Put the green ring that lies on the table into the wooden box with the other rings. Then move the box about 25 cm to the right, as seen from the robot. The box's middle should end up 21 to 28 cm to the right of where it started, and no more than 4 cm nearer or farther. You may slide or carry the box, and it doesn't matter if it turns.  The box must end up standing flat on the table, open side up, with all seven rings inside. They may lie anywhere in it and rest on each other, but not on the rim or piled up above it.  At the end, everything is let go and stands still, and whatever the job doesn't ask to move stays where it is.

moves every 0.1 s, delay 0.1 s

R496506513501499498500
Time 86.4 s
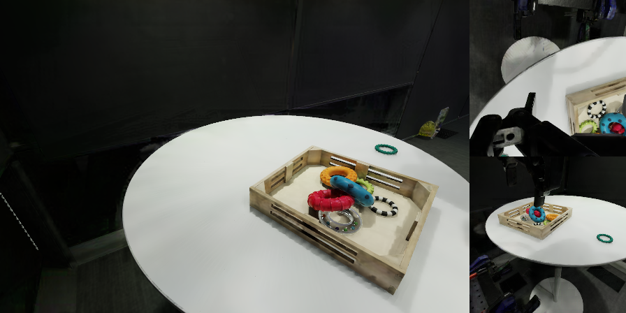C529 R642541334472595490421471446089e683453225

R492512526502498496500
R491514529502497496500
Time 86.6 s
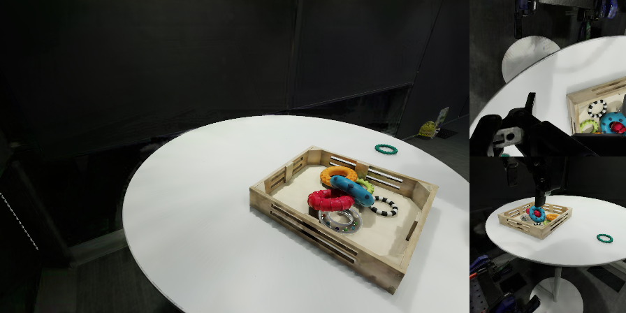C529 R642541335472596491421472446089e682452226

R489517536501496495500
R489517542501495494500
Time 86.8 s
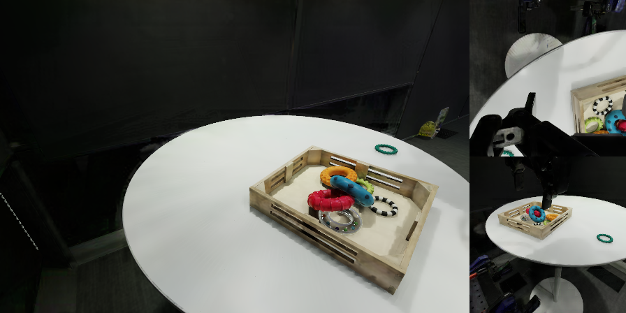C529 R640544339474596492420474445089e681450230

R489517548501495494500
R492513539500496495500
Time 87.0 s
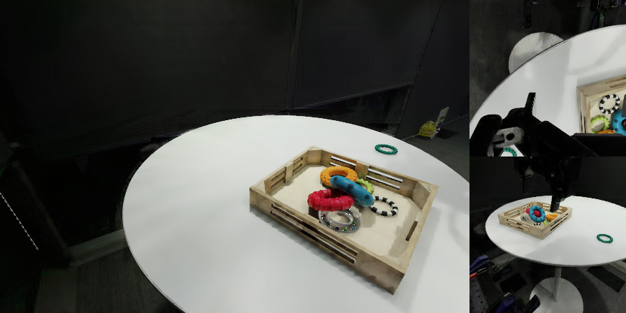C529 R639547344476597493421477444089e679448236

R491514540500496496500
R490515543501496496500
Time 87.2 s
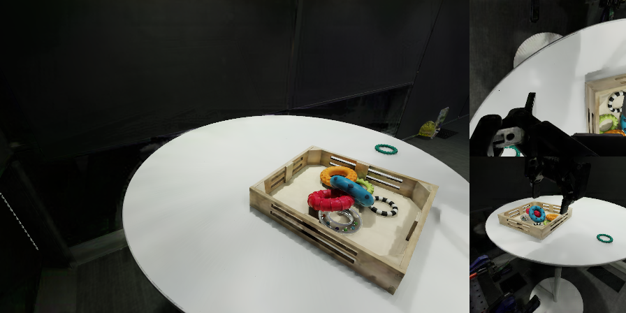C529 R637549349480598493421479443089e676446243

R488516547501496496500
R490512538501497497500
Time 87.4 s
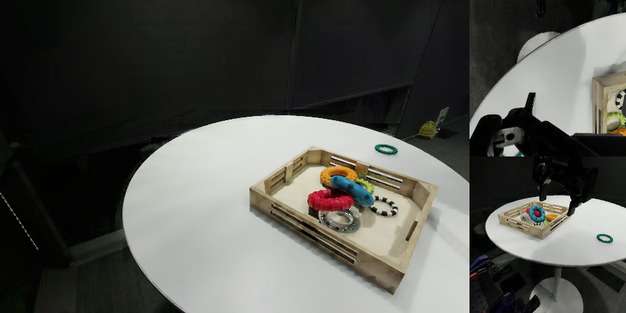C529 R636551354482598494421482441089e673444249

R489514540500496497500
R488515543501496497500
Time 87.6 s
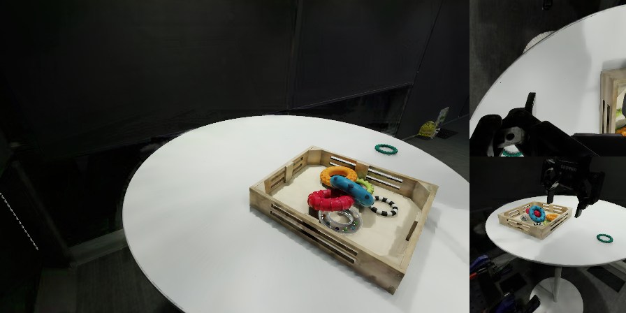C529 R635554359484599494421484440089e670443255

R487516547501496497500
R490513539501497497500
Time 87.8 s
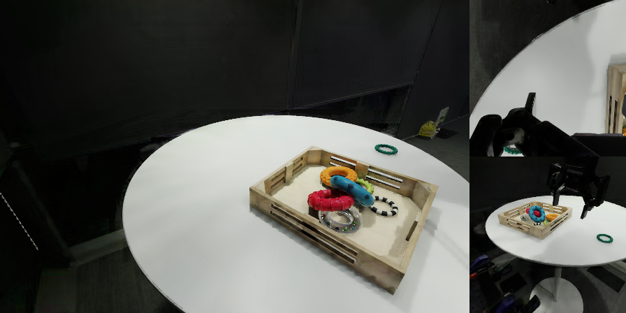C529 R633556364485599495422485439089e666443260

R489515541501496496500
R489516543502496496500
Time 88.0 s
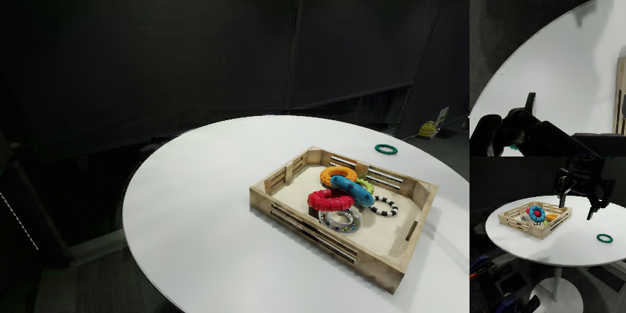C529 R632559370487599495422487438089e662443266

R487517548502496496500
R489514539501497497500
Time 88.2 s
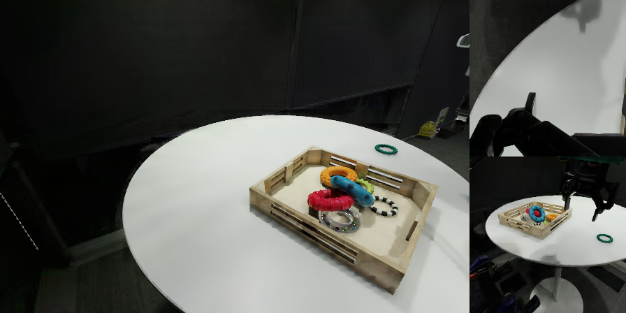C529 R631561375490599496423489437089e659444271

R488515541501496497500
R487516543501496496500
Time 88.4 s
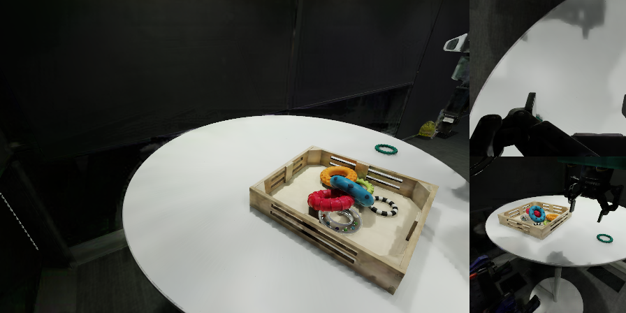C529 R629563380491600497424491436089e655445276

R486517548502496496500
R488514540502496497500
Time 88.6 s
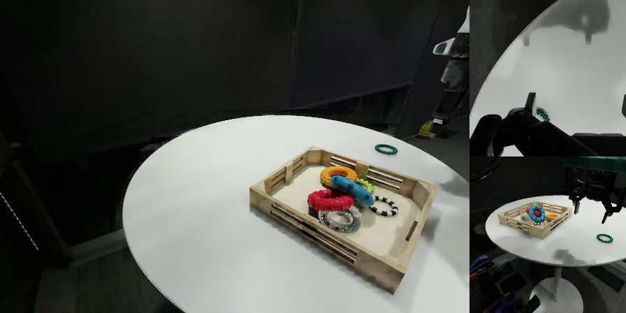C529 R628565385493600497424493435089e651446281

R487518540502496497500
R487520540501496497500
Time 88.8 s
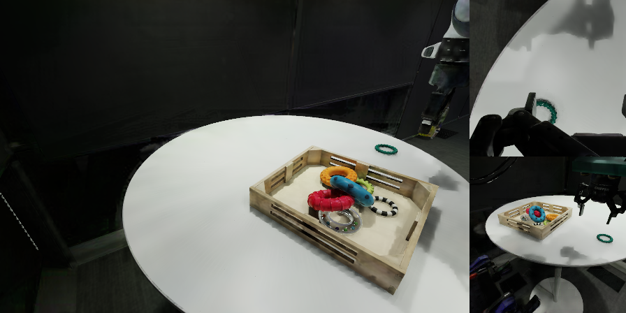C529 R627568390495600498425495434089e647449286

R486521540502496497500
R488519537501497497500
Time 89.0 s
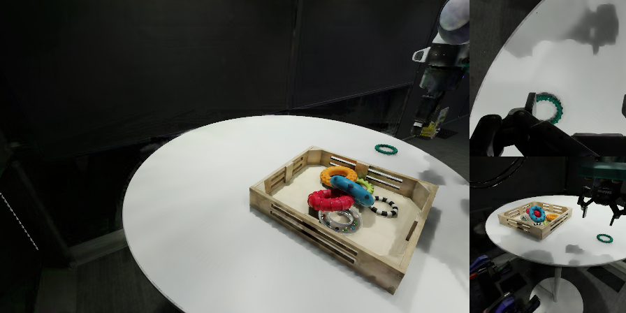C529 R625571395497600499426497433089e644451290

R489518533501497498500
R491516528
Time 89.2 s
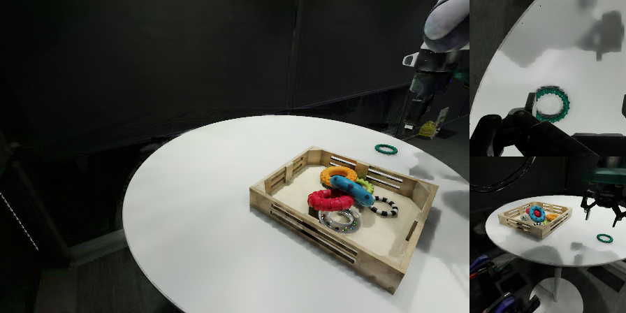C529 R624574399499600499427499432089e641454294

R493513524
R494511521
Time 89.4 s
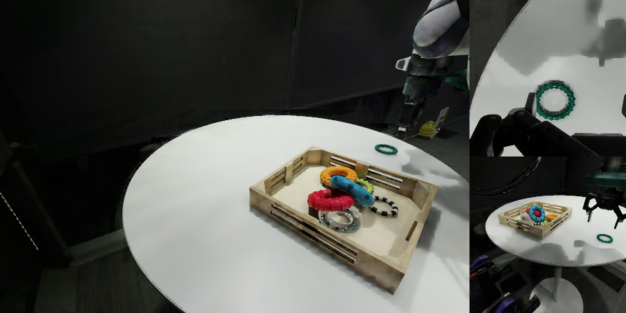C529 R623576402500600499427500432089e639456297

R495509518
R496507516
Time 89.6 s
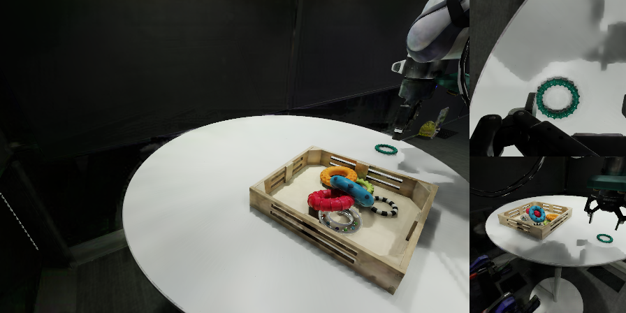C529 R622578404501600500427500432089e637458299

R496506515
R496506514501499501500
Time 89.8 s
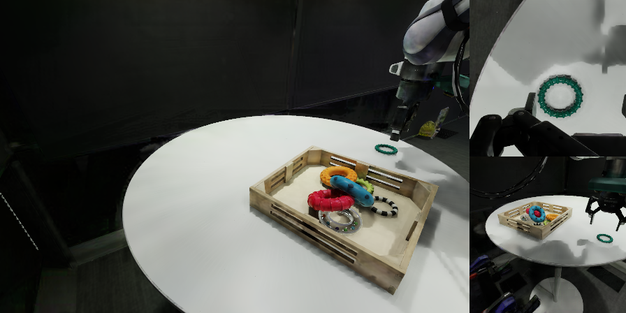C529 R622579405501600500427500432089e637459301

R495506514
R495505512
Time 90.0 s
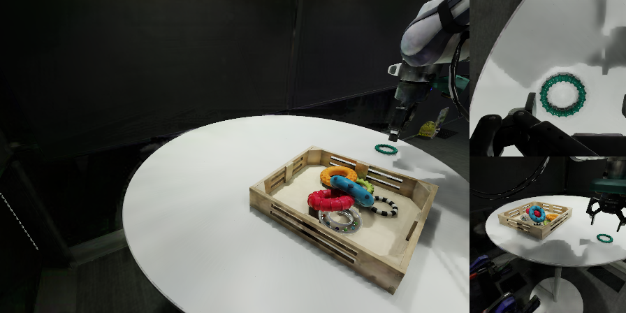C529 R622580407501600500427501431089e636460302

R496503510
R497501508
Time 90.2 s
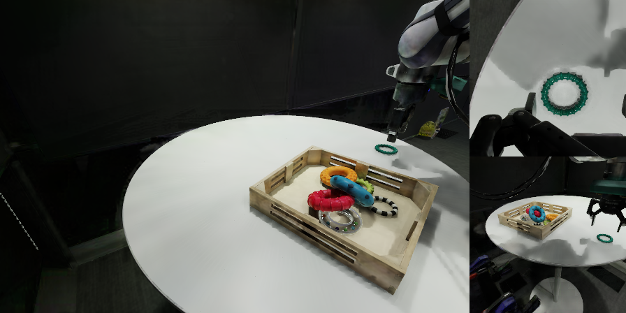C529 R621581407501600500427501431089e636460302

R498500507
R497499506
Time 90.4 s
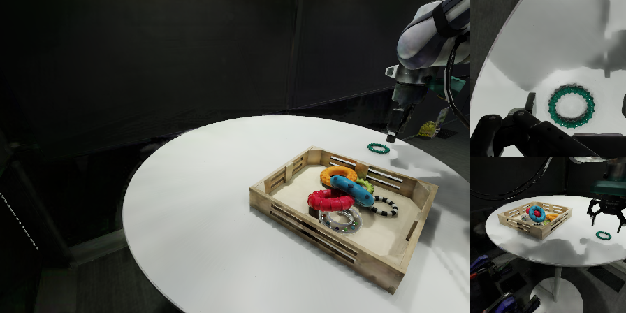C529 R621581408501600500427501431089e635461303

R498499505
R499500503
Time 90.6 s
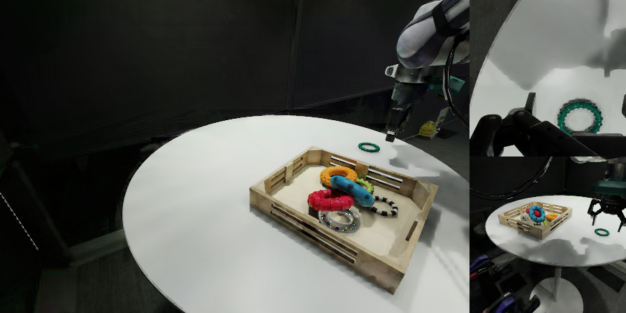C529 R621581409501600500427501431089e636461303

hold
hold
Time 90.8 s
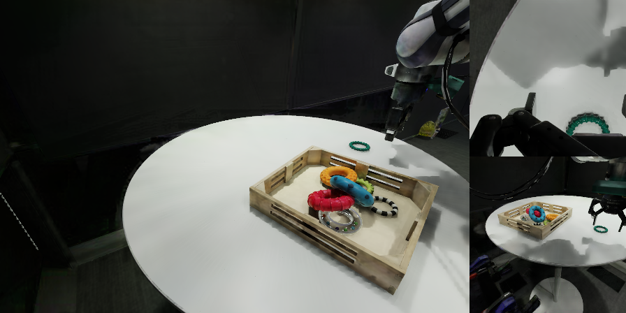C529 R621581409500600501428500431089e636461303

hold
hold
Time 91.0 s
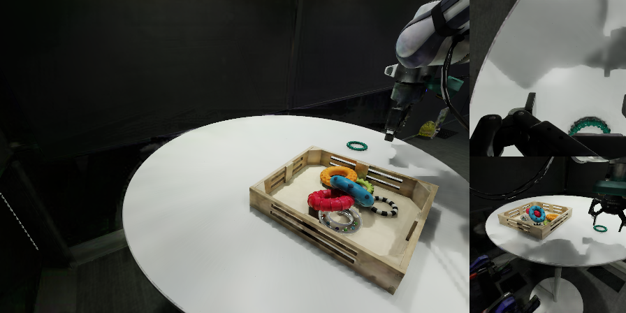C529 R621581410500600501428500431089e636461304

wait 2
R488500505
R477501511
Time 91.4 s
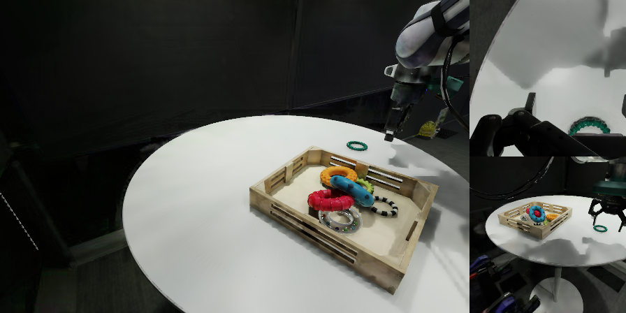C529 R620581410500600501428500431089e636461304

R467502516
R465504517
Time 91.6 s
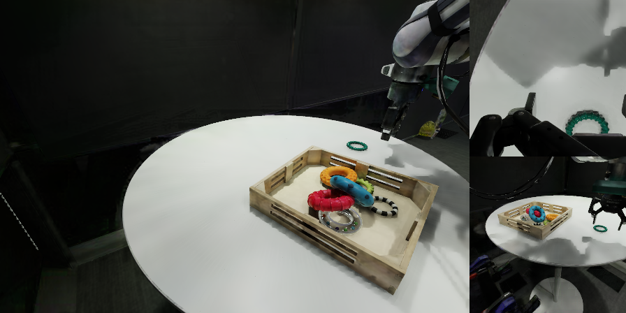C529 R617581411499600501429500430089e635462304

R468505516
R475504513498502498500
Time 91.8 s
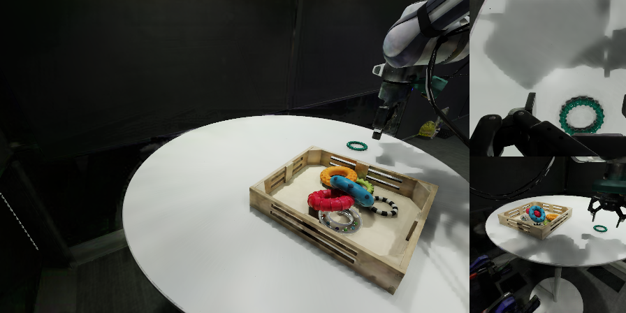C529 R612581414498600501429500429089e633464306

R480503510498502498500
R483502509499502498500
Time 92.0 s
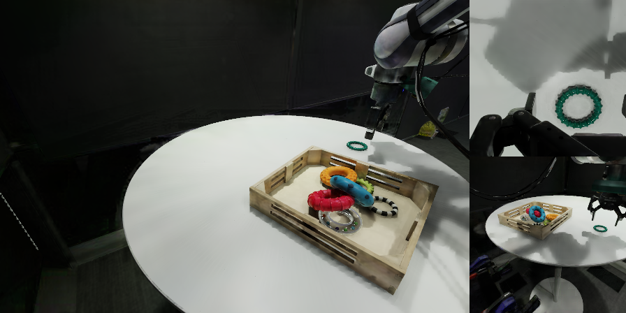C529 R608582416499600501430500429089e631467308

R485501507499503498500
R487500505499503498500
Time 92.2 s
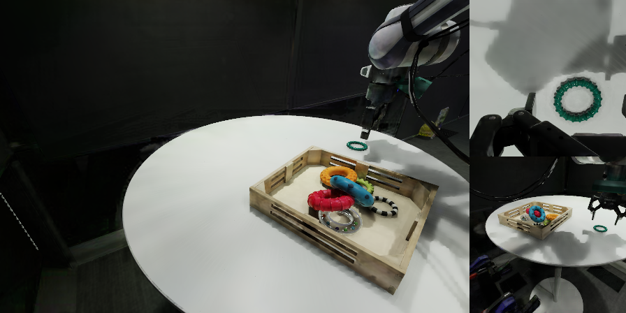C529 R606583417499600501430500429089e630468309

R488500504499503498500
R489500503499503498500
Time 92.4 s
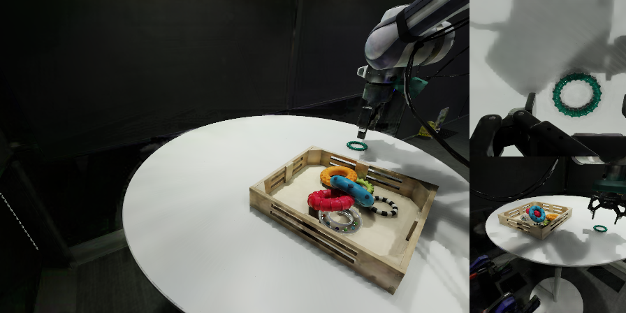C529 R604583418499600501430500429089e630470310

R489500503499503498500
R490500502499503498500
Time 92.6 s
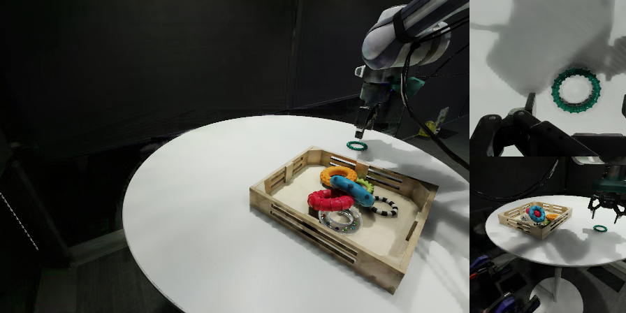C529 R603583419499600501430500429089e629470311

R493500501499503498500
R495500500499503498500
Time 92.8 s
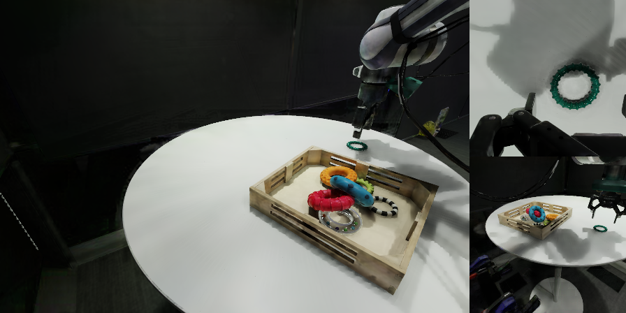C529 R601583420499600501430500429089e628471311

R497500499499503499500
R498500498
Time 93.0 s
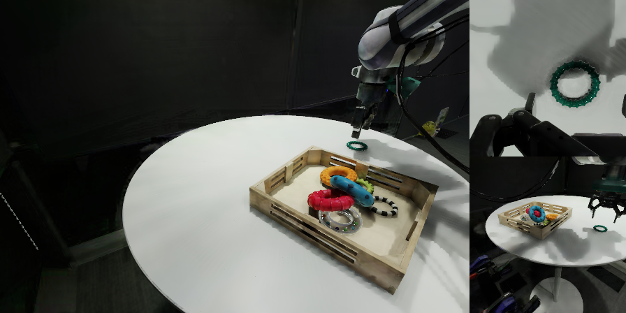C529 R601583420499600501429500429089e628472311

R498499497
R499499497
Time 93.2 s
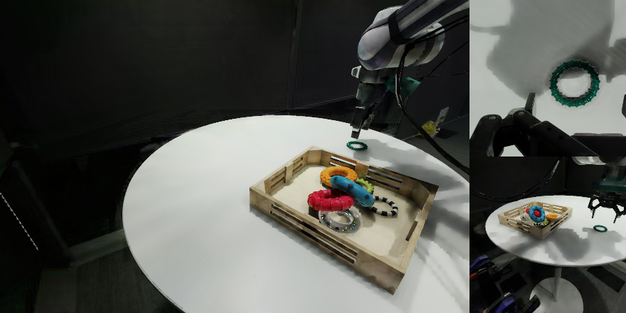C529 R601583420499600501429500429089e628472312

R499499498
hold
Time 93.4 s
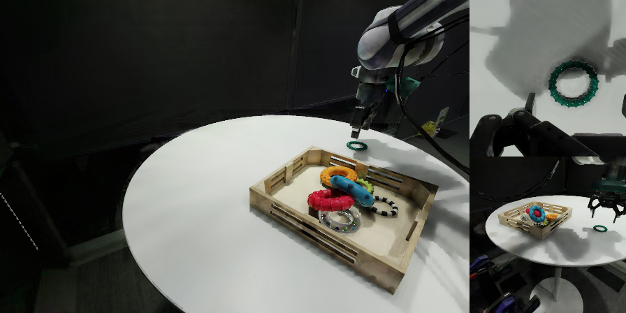C529 R600583420499600500428499430089e628472312

hold
hold
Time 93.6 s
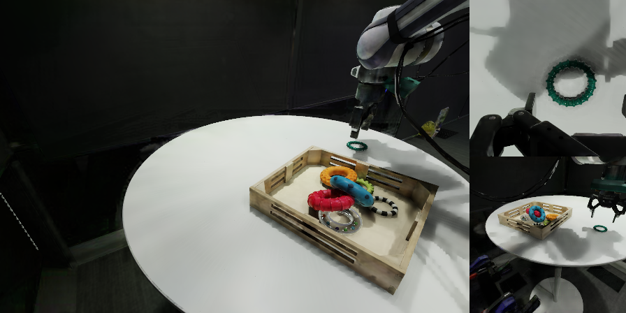C529 R600583419499600500428499431089e628472311

R502500500
R502500500
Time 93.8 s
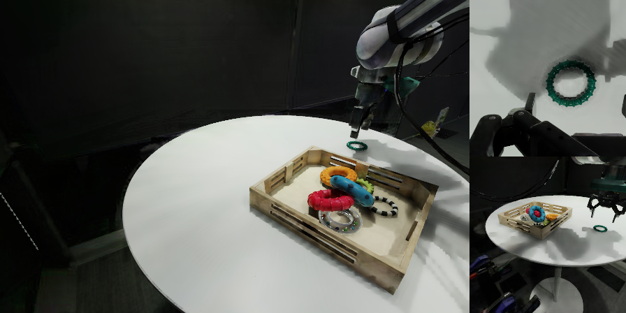C529 R600583419499600500428500431089e628472311

hold
hold
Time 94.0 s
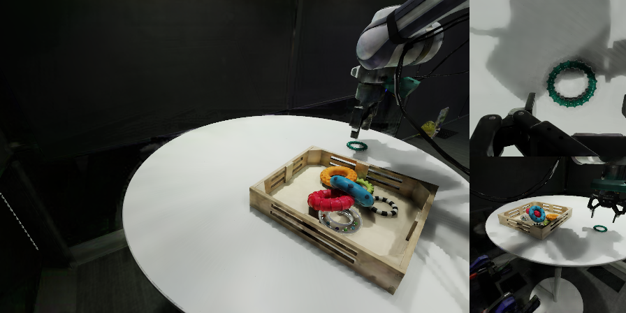C529 R600583419500600500428500431089e627472311

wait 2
R500508500
R501516500
R500525500
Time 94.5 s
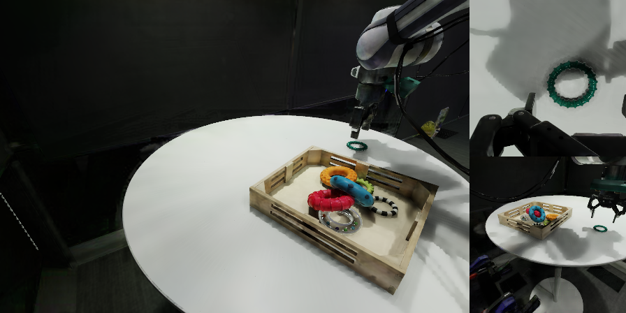C529 R600583419500600500428500431089e627472312

R500530501
R499528503
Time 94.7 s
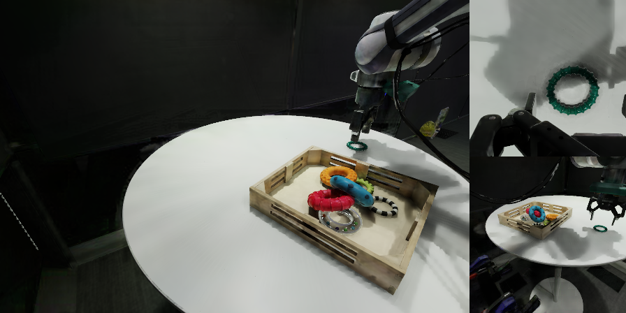C529 R601587419501600499428500431089e627473312

R497524504
R496515504
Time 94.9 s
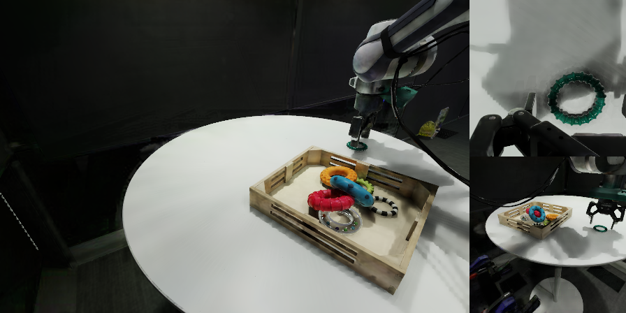C529 R602591419502600498428501431089e626475313

R495507503502499502500
R495502504502499503500
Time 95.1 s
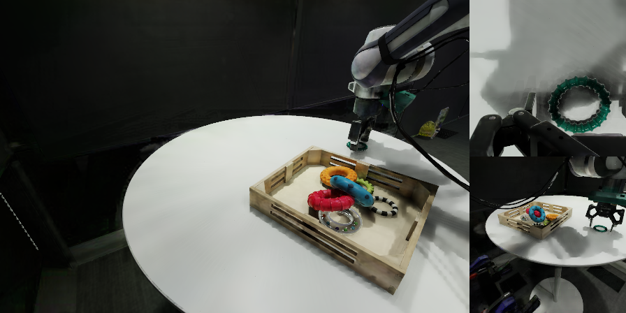C529 R602594418503600498428501431089e625476314

R494499504502499503500
R495499504502500503460
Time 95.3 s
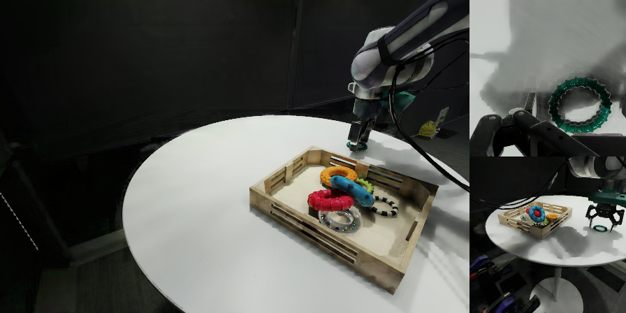C529 R602594419503600498428501431089e625477314

R495500503502500503460
R496500502501500503460
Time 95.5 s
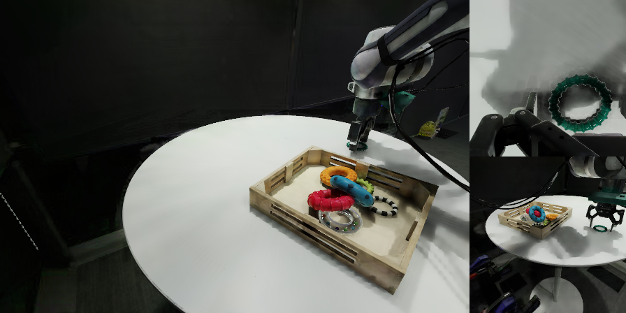C529 R601594419502600499428501431082e625477314

R498501500500499502460
R501501499500499501460
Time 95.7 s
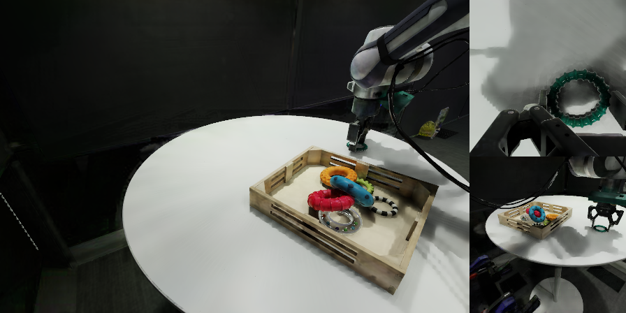C529 R600593420501600500428501431065e625477314

R502502499500499501460
R502502499500499501460
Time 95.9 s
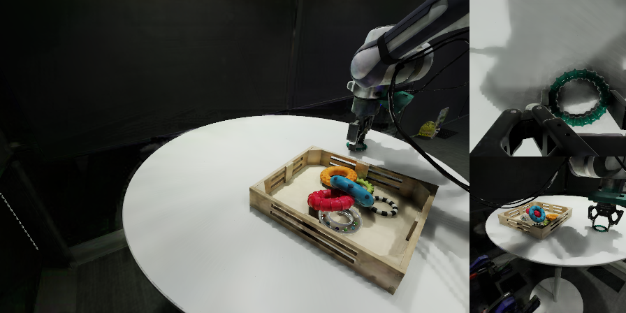C529 R600593420501600500428501431064e625477314

R502502498500499500460
R502502498
